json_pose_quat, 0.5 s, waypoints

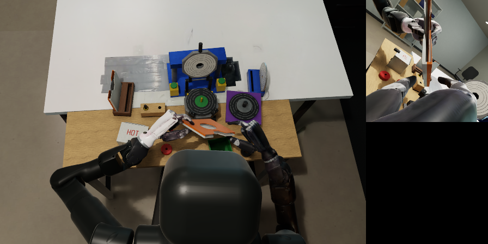R 386 -102 204, 20 98 -3, 74 -13 66, 32, tips -19 82 182, -20 131 191, -27 87 128, -44 92 126, -64 97 121. L 370 21 248, -5 -98 -18, 75 -16 65, 12, tips -2 108 162, -3 147 167, 13 111 115, 30 104 112, 46 110 111. Camera -16 42 1180, 40 1 -92, 5 -100 1
{"right": {"position": [0.386, -0.102, 0.204], "rotation": [0.222, -0.362, -0.621, -0.659], "gripper": 0.032, "thumb": [-0.019, 0.082, 0.182], "index": [-0.020, 0.131, 0.191], "middle": [-0.027, 0.087, 0.128], "ring": [-0.044, 0.092, 0.126], "little": [-0.064, 0.097, 0.121]}, "left": {"position": [0.370, 0.021, 0.248], "rotation": [0.577, 0.706, 0.300, -0.280], "gripper": 0.012, "thumb": [-0.002, 0.108, 0.162], "index": [-0.003, 0.147, 0.167], "middle": [0.013, 0.111, 0.115], "ring": [0.030, 0.104, 0.112], "little": [0.046, 0.110, 0.111]}}

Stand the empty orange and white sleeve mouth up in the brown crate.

{"right": {"position": [0.391, -0.086, 0.204], "rotation": [0.221, -0.367, -0.617, -0.660], "gripper": 0.029, "thumb": [-0.019, 0.081, 0.182]}, "left": {"position": [0.370, 0.020, 0.248], "rotation": [0.577, 0.706, 0.300, -0.279], "gripper": 0.000}}
